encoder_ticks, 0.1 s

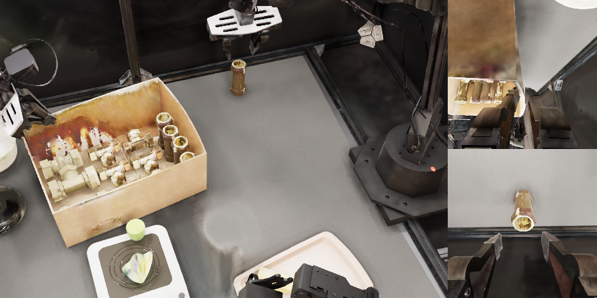R joints -49 7 14 -13 57 48, 345 -222 121, 26 0 -97, 2 100 1, 46. L joints 61 -6 43 122 -36 -86, 271 194 122, 14 -67 -73, 98 19 0, 6. Camera -609 108 1022, 61 -19 -77, -29 -96 0
1494,2127,2213,1898,2695,2595,46,2739,1976,2532,3437,1636,1073,6

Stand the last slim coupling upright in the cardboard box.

1498,2132,2216,1899,2691,2592,46,2741,1982,2535,3452,1636,1075,0
